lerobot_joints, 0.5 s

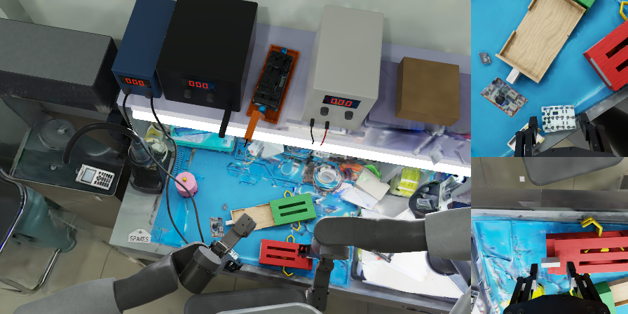R joints 87 48 -125 -121 -23 2 58, 255 -170 98, 0 1 -100, 21 98 1, 39. L joints -38 41 79 -119 -96 53 55, 281 49 75, 24 -25 -94, -71 -70 1, 58. Camera 127 42 1163, 37 -3 -93, -8 -100 0
{"right_j1.pos": 87.3, "right_j2.pos": 48.4, "right_j3.pos": -125.2, "right_j4.pos": -120.7, "right_j5.pos": -22.8, "right_j6.pos": 2.3, "right_j7.pos": 58.3, "right_grip.pos": 53, "left_j1.pos": -37.8, "left_j2.pos": 40.7, "left_j3.pos": 78.6, "left_j4.pos": -118.9, "left_j5.pos": -95.7, "left_j6.pos": 53.1, "left_j7.pos": 54.9, "left_grip.pos": 80}

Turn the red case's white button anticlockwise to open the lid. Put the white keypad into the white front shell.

{"right_j1.pos": 86.2, "right_j2.pos": 47.8, "right_j3.pos": -125.6, "right_j4.pos": -119.7, "right_j5.pos": -23.5, "right_j6.pos": 2.3, "right_j7.pos": 57.3, "right_grip.pos": 29, "left_j1.pos": -39.9, "left_j2.pos": 40.1, "left_j3.pos": 81.8, "left_j4.pos": -117.4, "left_j5.pos": -95.2, "left_j6.pos": 51.1, "left_j7.pos": 53.3, "left_grip.pos": 51}
